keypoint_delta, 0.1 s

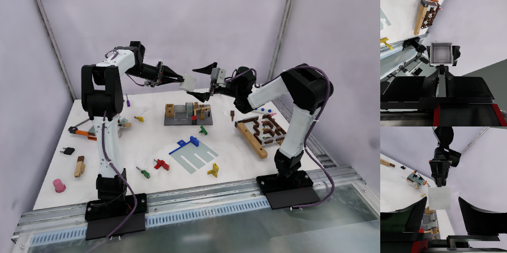R 11 443 824, -97 -22 11, 24 -71 67, 88. L -46 429 815, 91 39 12, 20 -70 69, 12. Camera 727, 0 63 77, 100 0 0

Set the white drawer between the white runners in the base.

R516504493500503490498499500 L500500500498508492502492508
